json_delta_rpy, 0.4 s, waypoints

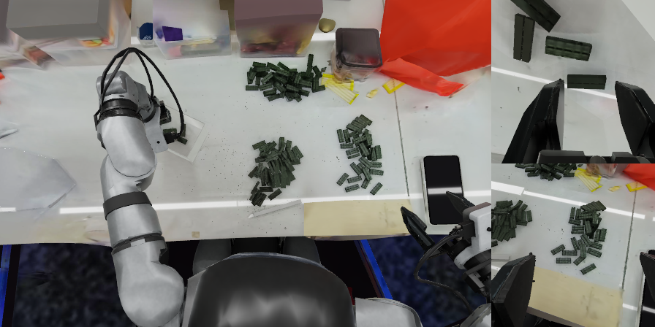R 168 -273 200, 73 34 -59, 40 -92 -3, 80. L 325 264 23, 8 0 -100, -35 94 -3, 39. Camera 126 36 711, 17 2 -99, 9 -100 0

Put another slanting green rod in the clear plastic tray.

{"right": {"position": {"x": 0.0, "y": -0.1, "z": 0.1}, "rotation": {"roll": -0.1, "pitch": 0.0, "yaw": 0.0}}, "left": {"position": {"x": -3.3, "y": 9.8, "z": -0.2}, "rotation": {"roll": 1.4, "pitch": 1.2, "yaw": 0.4}}}
